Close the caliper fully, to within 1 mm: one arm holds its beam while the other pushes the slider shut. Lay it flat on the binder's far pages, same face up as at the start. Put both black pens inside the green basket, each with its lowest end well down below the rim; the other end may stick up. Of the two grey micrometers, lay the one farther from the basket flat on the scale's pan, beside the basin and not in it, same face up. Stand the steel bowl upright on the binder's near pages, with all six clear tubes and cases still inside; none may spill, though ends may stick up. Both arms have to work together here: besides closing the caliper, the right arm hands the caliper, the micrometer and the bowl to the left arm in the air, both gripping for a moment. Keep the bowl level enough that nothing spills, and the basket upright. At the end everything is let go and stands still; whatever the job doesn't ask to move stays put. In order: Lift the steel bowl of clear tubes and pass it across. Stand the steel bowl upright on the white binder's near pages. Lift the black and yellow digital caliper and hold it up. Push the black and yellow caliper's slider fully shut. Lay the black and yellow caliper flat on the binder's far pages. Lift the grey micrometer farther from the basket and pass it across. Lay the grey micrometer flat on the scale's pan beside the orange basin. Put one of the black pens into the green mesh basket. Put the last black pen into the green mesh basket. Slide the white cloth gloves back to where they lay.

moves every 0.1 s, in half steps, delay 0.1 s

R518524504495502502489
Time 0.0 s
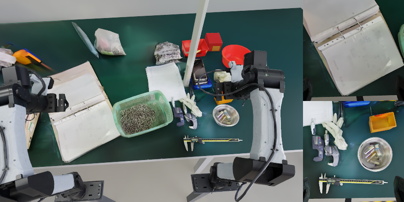C555 R574648360495589546600502507098 L398648348498588547600498508098

R536548507492502505489
R545560510489502507494
R542566513490498509488
R541566517490496511488
R538564514490496511494
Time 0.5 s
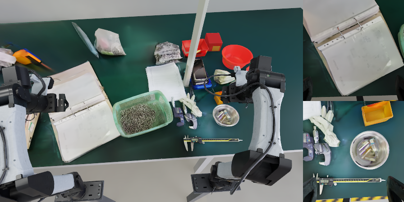C555 R582658361496591540600504501080 L398648348498588547600498508098

R539564516491496512489
R541566515491496512489
R539564514491496512494
R539566514491496514488
R541566515491496514489
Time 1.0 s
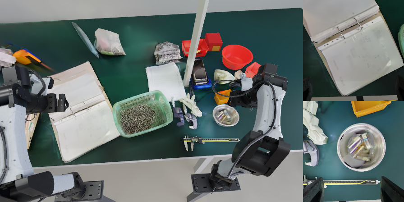C555 R593672363491594532599510498064 L398648348498588547600498508098

R539566514491496512495
R541568515491496512488
R541566515491498512488
R539562514491498512494
R526542511497498509500
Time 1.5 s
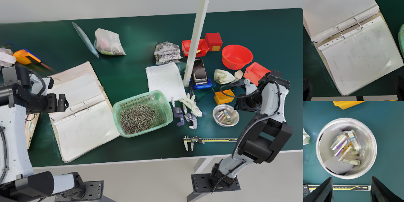C555 R603686365486596523599516495045 L398648348498588547600498508098

R521532512499498508489
R521524514502498507489
R522528515500498506494
R520524516
R517514517502498505500
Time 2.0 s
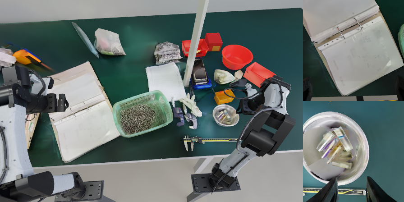C555 R607694365482597518598520493034 L398648348498588547600498508098

R517508517
R517508517
R517504519505500504500
R518502521506500502500
R518502521506500502500
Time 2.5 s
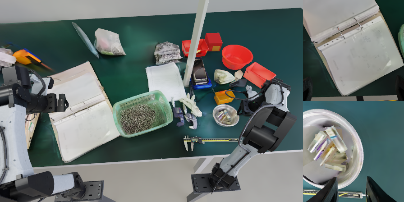C555 R609698365480597515597521493034 L398648348498588547600498508098

R514498520506500502500
R512494519508498501500
R510490519508498501500
R508490518508498501500
R508490518508498501500
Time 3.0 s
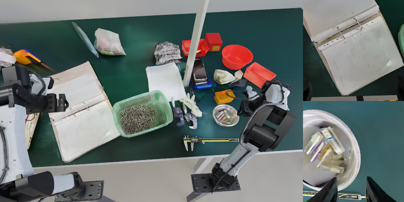C555 R610699365480597514597522492034 L398648348498588547600498508098

R508490518508500501500
R506492513506500500500
R503496510
R501498504
hold
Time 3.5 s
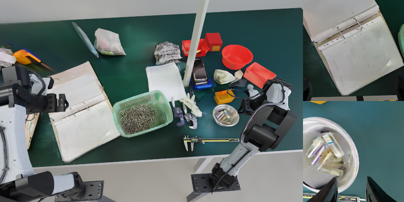C555 R611698367479596517597522493034 L398648348498588547600498508098

hold
hold
R501520503500500500495
R502536505500500500495
R497538497
R485546488492500505500
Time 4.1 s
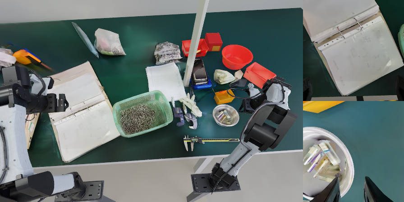C555 R613699370482596521598520494030 L398648348498588547600498508098

R481546487494500506500
R481544489494500506500
R477542487492500505500
R479532486492500505500
R481530487492502505500
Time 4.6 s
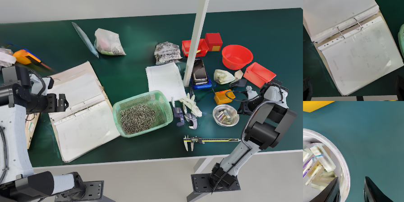C555 R613704370481596521598520494030 L398648348498588547600498508098

R481530489492500505500
R479534488492502505500
R477536487492502505500
R475532487492502505500
R475526487492500505500
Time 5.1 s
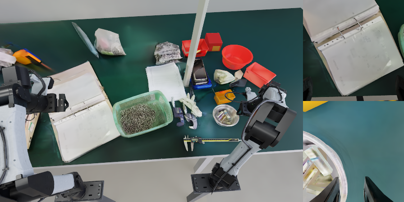C555 R613707371482596522598520494030 L398648348498588547600498508098

R477522487492500505500
R479520488492500505500
R479520488492500505500
R479518488492500504500
R483514489494502504500
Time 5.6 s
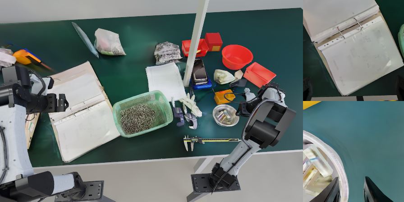C555 R612709370480596520598521494030 L398648348498588547600498508098

R490508492
R497502497
hold
hold
hold
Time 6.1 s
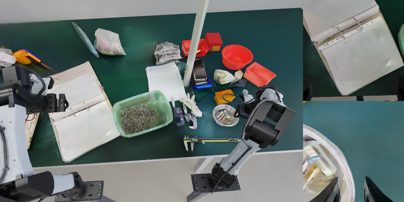C555 R610710369479596518597523492030 L398648348498588547600498508098

R500500500501498498470
R500498500501498498470
R500498500501500498490
R500498500501500498491
R501498498501500498491
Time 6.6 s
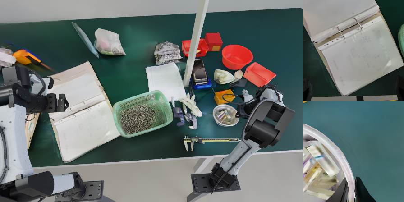C555 R610710369479596518597523493010 L398648348498588547600498508098

hold
hold
R501474498 L517504500498500499495
R501450498 L532510499495502496495
R497424503 L544514497494500494493
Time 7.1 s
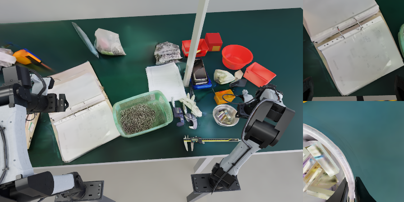C555 R610710369479596517597523492010 L399648348498588547600498508095

R496400511506498496491 L546516496494498494495
R488382521513498492491 L547516494494498494493
R476378519517500493491 L543512492494496494495
R477400515515502495491 L531506492495496496500
R470408512515502495491 L531506492495494496500
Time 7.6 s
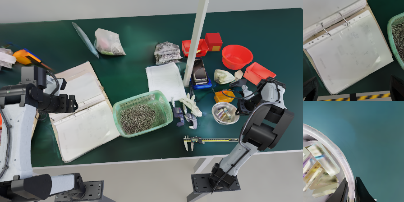C555 R606699367477597512597523494010 L408651348503590543600495505085

R459410508512502496491 L532508493495496496500
R462414505511502498491 L530510494495496496500
R453416506514502497491 L528512493495496496491
R445422506514502497491 L532512495495496496491
R442432502511502498491 L530510494495496496500
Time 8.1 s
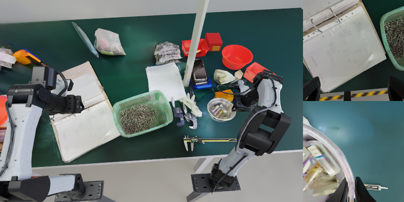C555 R596688366479597513597522496010 L416653348505592540600493505078

R436446496511502500491 L529510496495496496495
R429460491508504501491 L531512496495496496495
R429472485506504502491 L531512496493498495500
R425476483503504503491 L530514498493498495495
R426478486503504503491 L532514499493498495495
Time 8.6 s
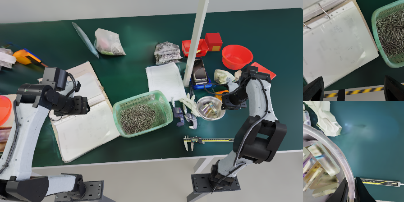C555 R580682364479597514598521500010 L422655347508593537599490504071

R431478490506504502491 L531512496495498496500
R429480491506506502491 L531512496495496496495
R425480490506506502491 L532512499495496496500
R429480489506506502491 L532512501495496496500
R429480489505506504491 L531514503495496496500
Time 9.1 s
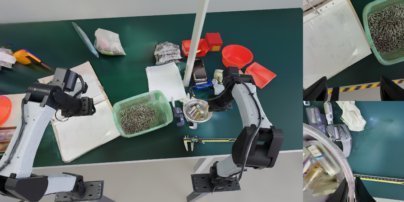C555 R564682361478597513598521503010 L429657346510594534599488503063

R428478489506508502491 L533512502495498496500
R431480490506508502491 L531512503
R429480489505508504491 L533510503497498497491
R429480491505508504491 L533510503495496496491
R433480491505508504491 L533510503495496496500
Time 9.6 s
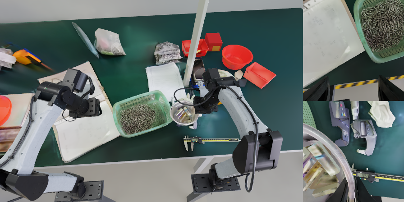C555 R548681358478597513598521506010 L436659346512595530599486503056

R431478490505508504491 L533510503498496495495
R429478491505508504491 L535506504498498495495
R432478494505506504491 L533506503
R429478497505508504491 L535510502496498494495
R425478502505508504491 L539506504498498495495
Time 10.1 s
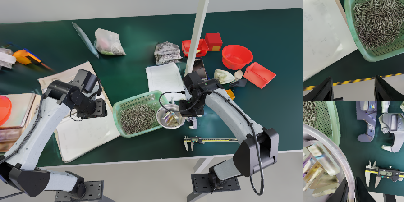C555 R532681354478597512597521508010 L442662346514596526599485504048

R425476507507508505491 L537506503498498493500
R422472510509508505491 L539506504498498493500
R419468511509506505491 L539506504496498492500
R423468513509506505491 L538506501496500494500
R419470511507506505491 L539506504496500492491
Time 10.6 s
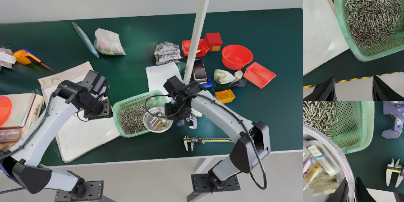C555 R517682350478597511597521510010 L448664345515596523599484504045

R419470511509506505491 L541500504499500491491
R424470511508506507491 L541498504499500491500
R448472513506508506491 L533496503499498491500
R455470518508508507491 L530494505501498492495
R457470518509506505491 L530490505502500490495
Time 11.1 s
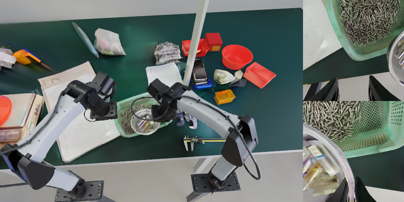C555 R504682348478597510597521511010 L453667345515597520599484504035

R454470515509504505491 L530490505502500490500
R458472515508504507491 L528490506501500492500
R467472514506504506491 L525490507501500492500
R471472515507504505491 L525488507502500490500
R470472517507504505491 L525484507503500491500
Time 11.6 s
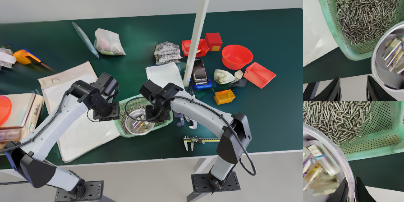C555 R497681347478597511597521511010 L456668345516597518598483505032

R473472516507504505491 L525482507503500491500
R476474515507504505491 L525484507503500491500
R480474514507504505491 L523482508503500491500
R484474514507504505491 L521480508505502491500
R488474515507504505491 L520480509505502491500
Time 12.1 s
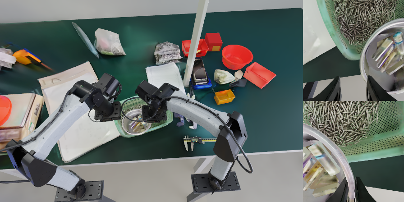C555 R494681347478597512597521511010 L457669345516597517598483505032

R489474517507502505491 L518480509505502491500
R489474517507502505491 L518480509505500491500
R489474517507502505491 L518480509505500491500
R493478514505502504491 L514484507505500493500
R497488508 L509490503
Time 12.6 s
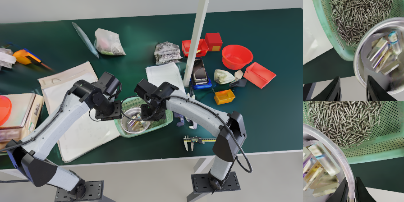C555 R492679348476596514597522511010 L458667345518597518598481504032

R501496504 L506496502
hold
hold
hold
hold
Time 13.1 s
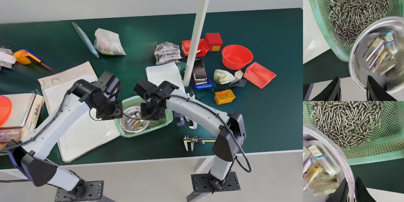C555 R492678349476596514597522510010 L459666346520596519598479504032

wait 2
L502516501504500499500
L505530504508500501500
L499546496
L490548488499500508500
L488538491500498506500
L486532491500498506500
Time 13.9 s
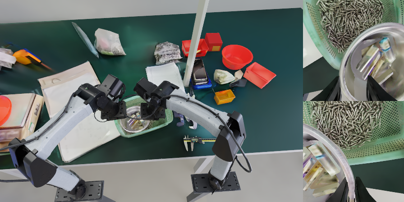C555 R492678349476596514597523510010 L463671348523595522597476502032

L483522489500498506500
L483522489500498506500
L484524492500498506500
L484528492498498506500
L484530490498498506500
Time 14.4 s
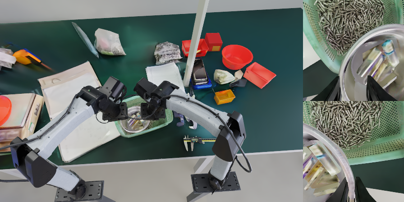C555 R492678349476596514597522510009 L464674349523595523597476502032

L484528490498498506500
L483522488497498508500
L483516488497498508500
L483516488497498508500
L483516489498498506500
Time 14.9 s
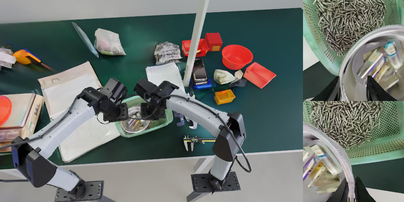C555 R492678349476596514597522510009 L464676349523595523597476502032

L483516489498498506500
L486512491
L491504495501500504468
L492498497501500503468
L503494499501502496491
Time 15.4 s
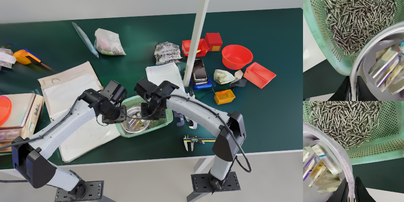C555 R493678349477596515597522510009 L461679348518596523598481504009

L505494498501502496493
L505494498499502496493
L505494498499502496493
L505494498
L505494498
L505494498
L505494498
L505496498
L505496498
L505496498
L505496498
L505496498
L505496498
L505496498
L505496498
L505496498
R501502498500500500523 L505498498
R501502498500500500523 L505498498
R503502499498500499517
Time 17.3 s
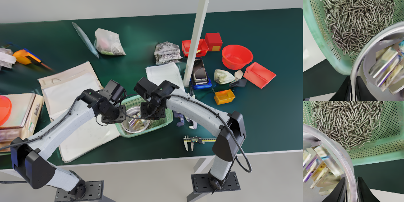C555 R492677350475596515597523510022 L462678347521595522597478503008

R508504495 L490506509503496510493
R506504494 L486510514504496512493
R506504494 L486510514504494512493
R512474491 L486510514504494512493
R519446488 L490510511503496510493
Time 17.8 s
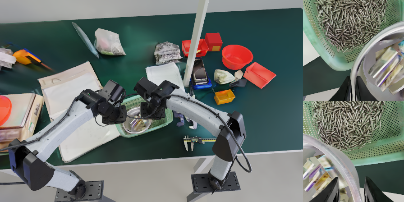C555 R492677349476596515597522510031 L463677346524595521597475502008

R535436491499510504500 L468510512502496507493
R553444496499522508500 L447508513
R548462496499520508500 L450506508
R559486496495526507500 L441506504498500499493
R569518491490532505500 L439502497
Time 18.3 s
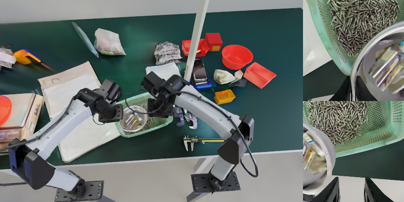C555 R500669347477596514597523502031 L457678350519596523598480504008

R568530495489532502500 L443500494499504496493
R567528497490534505500 L446500491498506495493
R570526496489534507500 L446502491496508492493
R564524493490532505500 L449504488496506494493
R564524493489532507505 L447504487496506494493
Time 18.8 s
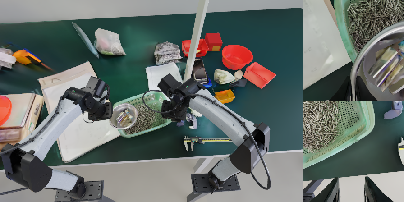C555 R515674346479597511595523479031 L445678352518595524598480505008

R566528494489534507505 L448502485495508492493
R562526495490530505500 L454502487495506492493
R562526493492530505500 L454502487496508492493
R569530493489532507500 L452504487497508490493
R564528493490530505500 L456504486497506490493
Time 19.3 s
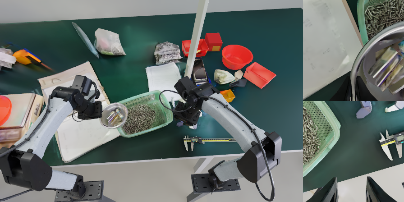C555 R529679345479597509587523456035 L434679354519595523598479506008

R562528495490530505500 L456504486497508490493
R564532493490532505500 L454504486495508490493
R560528494492530505500 L460504488495508490493
R562528493492530505500 L458504491497508490493
R567530492492530505500 L458504498498508489493
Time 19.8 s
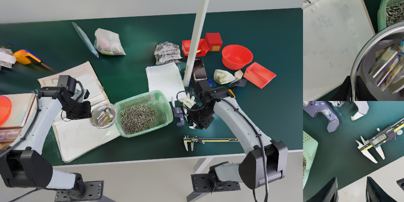C555 R544685344479598507574520436035 L422679353519596522598479506008

R560530492492526505500 L462504499498506489493
R562530495492526505505 L461504503498506489493
R566532494492526505500 L460502505500506489493
R560530494492522504500 L463500508502506490493
R560532492490522503500 L463504508504506489493
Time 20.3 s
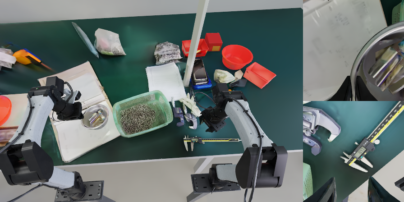C555 R558690343478597505555517418039 L411682353520596519597478506008

R566536494490526505500 L461508507502506488493
R560536492490522505500 L466508507502506488493
R561538490487522506500 L469514510504506489493
R565540492487524506500 L468516512506506489493
R560538492488522504500 L472516513506504489493
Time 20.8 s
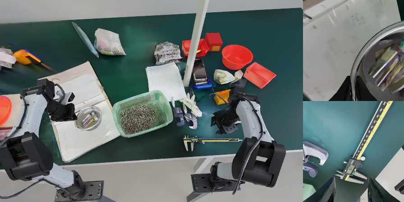C555 R572695343477597504535512407039 L402686354522596517597477505008

R561540490488522504500 L473526509504504489493
R561538490488522504500 L476528506504504489493
R558536491488522504500 L480530503502502488493
R537526492492512504500 L492526497500502487493
R533520497496510501500 L499528496498502487493
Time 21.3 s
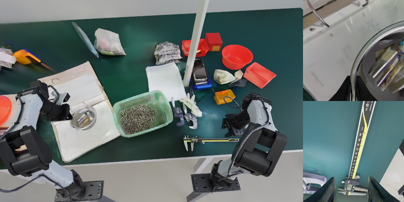C555 R585701341474597501515505401039 L395690357521596520597477504008

R534518500496510501500 L500528494498502487493
R537520498496510501500 L501530492498502487493
R533516502496508499500 L502530490497500486493
R530510505499506497500 L503526491498500487493
R528508506499504497500 L505522491498500487493
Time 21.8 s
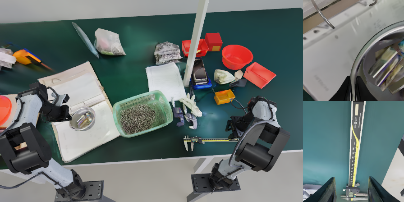C555 R589704340472596500507502400039 L392693357522596519597477503008

R530506506499506497500 L506522489499500485493
R530506506499506497500 L505522491499500485493
R530508506499506497500 L505524491497500486493
R523506506 L508520490498500487493
R519504507 L510516491498500487493
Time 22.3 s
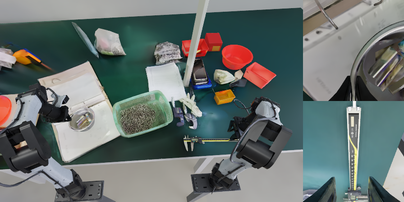C555 R592706340471596500502501400039 L391695357522596519597477503008

R516502508 L510512491498498487493
R514502507 L510512489498498487493
R514502507 L510512489498498487493
R515502505 L510512489498498487493
R511500504 L509508493500500489493
R508500501 L508504496501500492493
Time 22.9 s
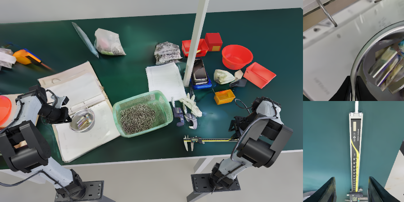C555 R594706341472596500501501400039 L391697356525595519596474504008

R504500501 L505502498
hold
hold
hold
hold
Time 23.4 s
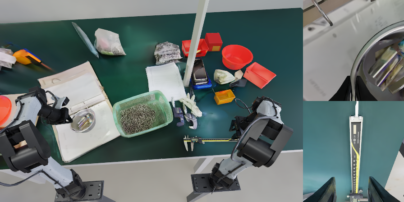C555 R595706341473596500501501400039 L392697356528594519596471503008

hold
R500522494
R500540489
R494542481
R482544472491500507500 L496514499
R480540478492500505500 L494524498
R478538479494502504500 L495530496
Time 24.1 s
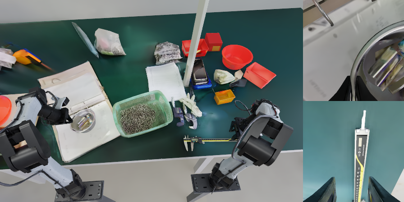C555 R596711342475597503502504400039 L392698356528594520596471503008

R478534479494502504500 L497528497
R480526480492502505500 L497520497
R479524482492502505500 L500516500
R479526482494502506500 L501516503
R477530481494502506500 L505518504
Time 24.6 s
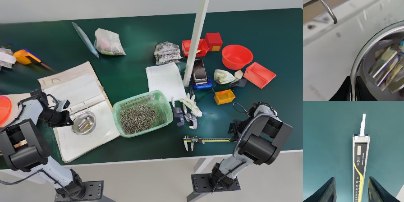C555 R596715342475597503502504400039 L391703356528594520596471503008

R475530480492502505500 L508520503
R476526483492502505500 L508516503
R476518483492502505500 L508512503
R478514484494502506500 L508510503
R478512484494502506500 L508508503
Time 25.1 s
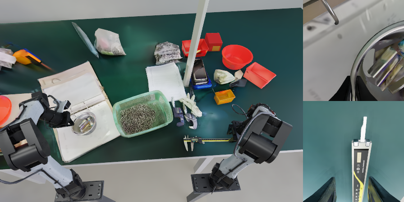C555 R596718342475597503502503400039 L391705356528594520596471503008

R478512484494502506500 L508508503
R478512484494502504500 L504508501
R483508488494502504500 L502508501
R489504494 L502508501
R494500498 L502508501
R497500497 L502508501
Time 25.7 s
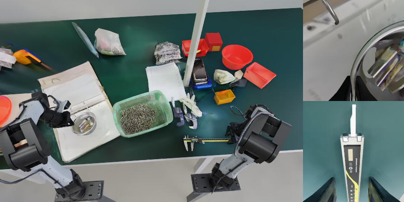C555 R594719340474596501501501400039 L391705356528594520596471504008

R497502497 L503506499
R498502499 L503506499
L502506501
L502506501
L503508499
R499502497500500500460 L502508501497502501523
R499500497500500500460 L502506501497502501523
R499500497500500500485 L503506497496502501515
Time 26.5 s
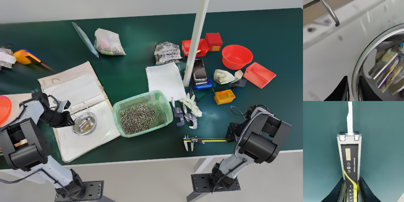C555 R593719340473596500501500400016 L392706356528594520596471504022

R500500500500500500485 L499496496
R500500500500500500484 L497494497
L497494497
L497494497
L495494496
R501490503 L488464493
R502478505 L481436489
R504480508 L478436503509500505500
